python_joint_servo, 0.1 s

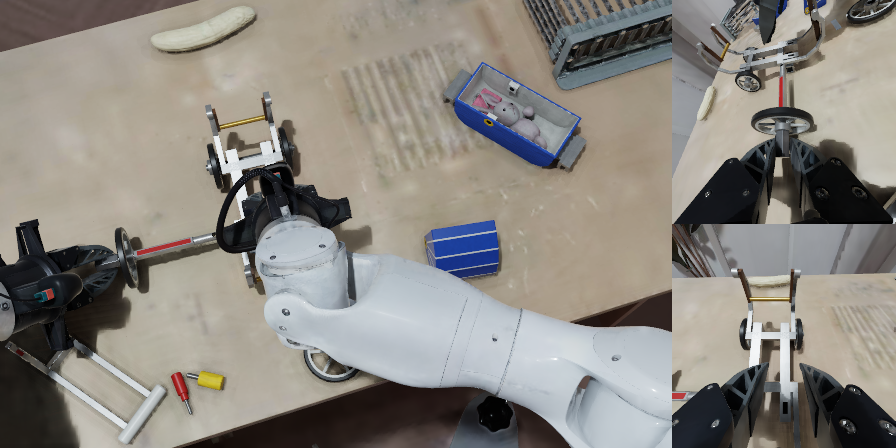R joints -42 -75 20 -77 88 21 -62, 572 -10 72, 70 0 -71, -1 -100 0, 37. L joints 56 -62 -75 -52 23 -26 -67, 556 214 45, 35 -64 -69, -89 0 -45, 15. Camera 175 26 1003, 35 -9 -93, -26 -97 0
right.servo_j([-0.733, -1.315, 0.349, -1.337, 1.543, 0.361, -1.088])
right.gripper.move(0.037)
left.servo_j([0.974, -1.081, -1.307, -0.912, 0.397, -0.449, -1.172])
left.gripper.move(0.015)

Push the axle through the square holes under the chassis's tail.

right.gripper.move(0.036)
left.servo_j([0.970, -1.086, -1.306, -0.908, 0.400, -0.452, -1.170])
left.gripper.move(0.000)
